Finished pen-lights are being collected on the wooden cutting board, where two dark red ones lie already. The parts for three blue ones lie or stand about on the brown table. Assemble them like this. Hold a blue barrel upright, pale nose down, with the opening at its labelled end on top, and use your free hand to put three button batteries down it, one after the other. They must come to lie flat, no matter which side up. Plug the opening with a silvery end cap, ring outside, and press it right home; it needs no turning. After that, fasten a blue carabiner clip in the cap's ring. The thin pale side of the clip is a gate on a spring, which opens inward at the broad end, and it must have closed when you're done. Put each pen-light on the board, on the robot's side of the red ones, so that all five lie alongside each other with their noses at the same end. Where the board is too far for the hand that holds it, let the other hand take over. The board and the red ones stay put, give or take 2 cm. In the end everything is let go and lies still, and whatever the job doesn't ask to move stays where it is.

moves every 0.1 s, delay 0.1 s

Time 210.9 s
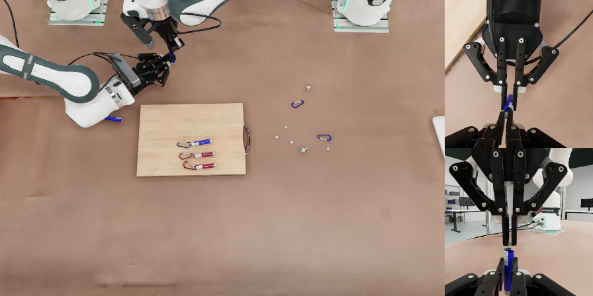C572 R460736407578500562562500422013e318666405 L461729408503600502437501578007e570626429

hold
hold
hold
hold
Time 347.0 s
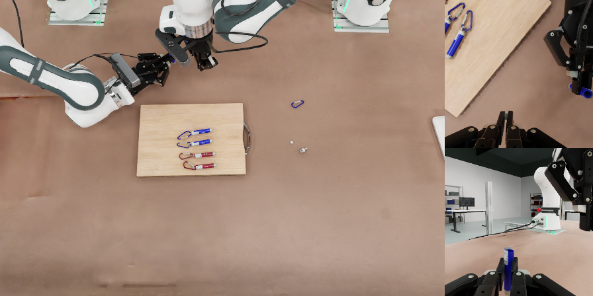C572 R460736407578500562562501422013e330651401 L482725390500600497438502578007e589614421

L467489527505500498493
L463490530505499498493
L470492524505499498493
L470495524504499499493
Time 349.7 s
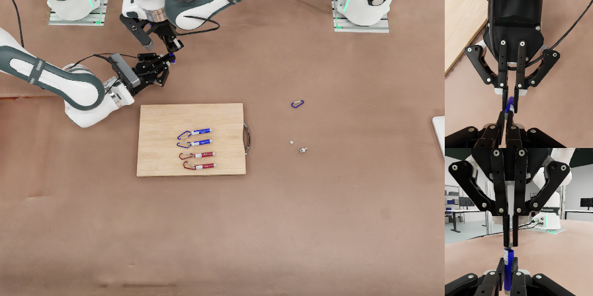C572 R460736407579500562562501421013e330651401 L460729407503600502437501578007e571629424

L502499502
L502499502
hold
hold
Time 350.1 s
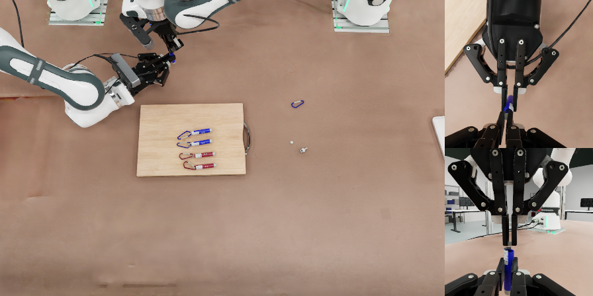C572 R460736407578500562562501422013e330651401 L460728407504600502438501578007e571629424

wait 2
L501502500
L501505500
L501506501
L501507501
L500508501
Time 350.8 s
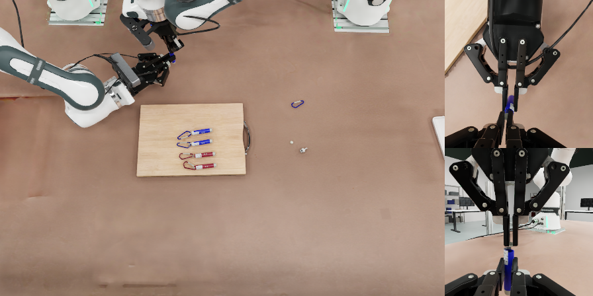C572 R460736407578500562562501422013e330651401 L461729407504600502437501578007e571629424

L500507501
L500506500
L499505500
L498504499
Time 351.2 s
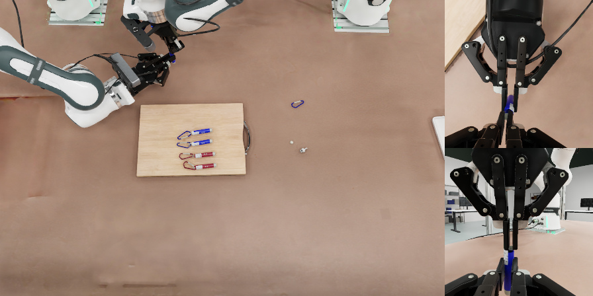C572 R460736407578500562562501422013e330651401 L461730407504600503437500578007e571630423

L496504499
L495504498
L494504498
L494504498
L494504498
L494504498
L494504498
L495504498
L496504498
L497504498
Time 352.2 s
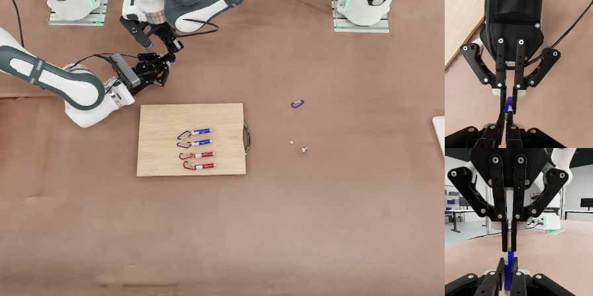C572 R460736407578500562562501422013e330651401 L460730407504600504437500578007e570631423

L499503498
L499502498
L500502498
L500501498
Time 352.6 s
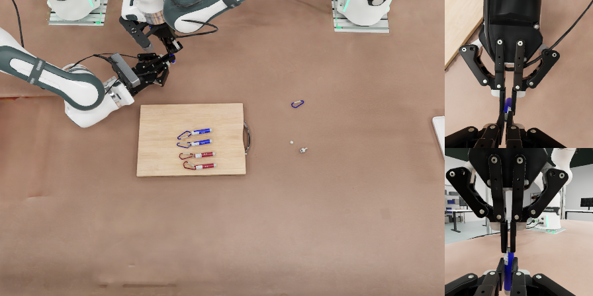C572 R460736408578500562562501422013e330651401 L459731407504600503437500578007e570631423

L501501498
R501499499 L501501498
R501499499 L502501500
R501499499 L503500502
R501499499 L503500502500500500514
R501499499 L503499502500500500513
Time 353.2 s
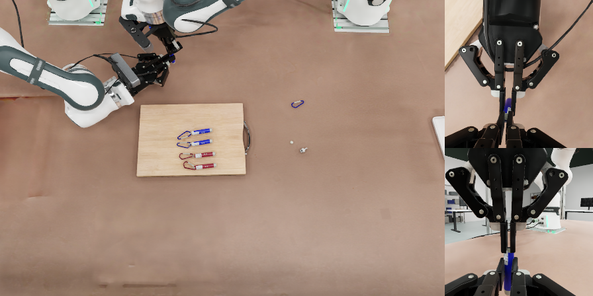C572 R460737408578500562562501422013e330651401 L459731407504600503438500578007e570631423

R501499499 L503499502500500500513
L503499502
R500503498 L503484502
R499504498 L503469501
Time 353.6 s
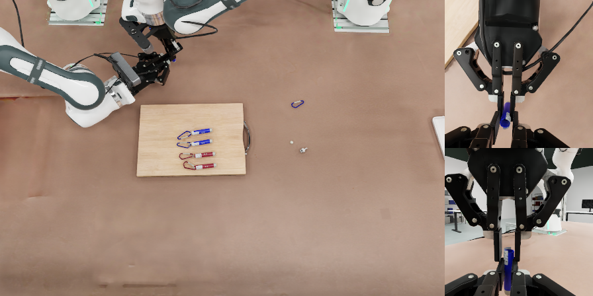C572 R460735408578499563563500422013e330650401 L459732407503600503438500578020e570632423

R499504498 L505462500
R499504498 L509457499
R499504498 L520464493
R500503498 L530473487
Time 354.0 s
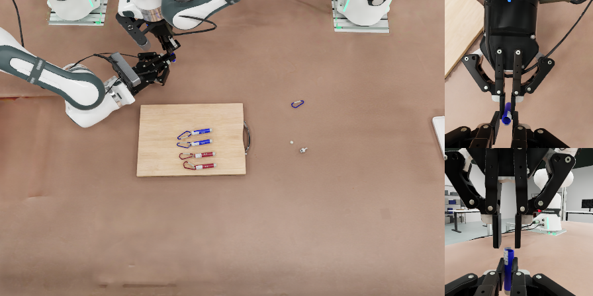C572 R460736408578500563563500422013e330650401 L458726406502600502438500578020e570630424

R500502499 L540484480
L549493478502500499500
L553497478
L543496489
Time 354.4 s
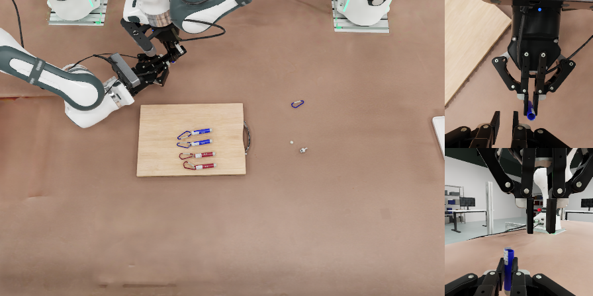C572 R460736407578500562562501422013e330651401 L464724397502600500438501579020e575627422

L545496492501499500500
L545496493
L550497491500499501500
L543495495
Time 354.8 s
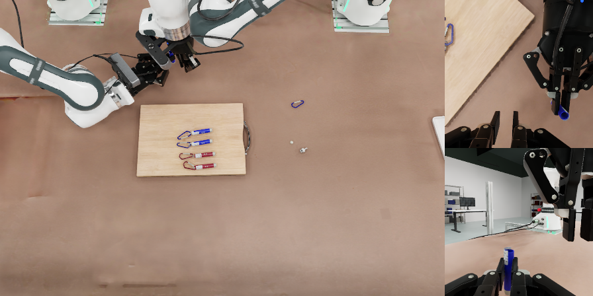C572 R460736407578500562562501422013e330651401 L473727389501600500438501579020e581623419

L547496494
L549497493
L552499491501500501500
L544497496
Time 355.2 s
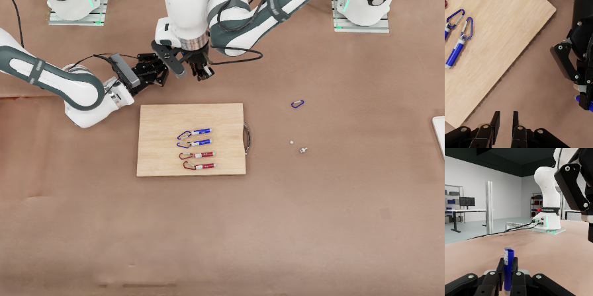C572 R460736407578500562562501422013e330651401 L482729383500600499438501579020e588619417

L546497495
L548497494500499500500
L551498491e527472516
L543497496
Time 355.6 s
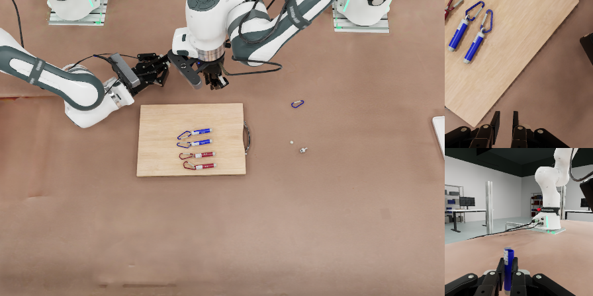C572 R460736407578500562562501422013e330651401 L492732377499600499439500579020e594616417

L545498494500498500500
L547499491
L552500487499498501500
L545498492
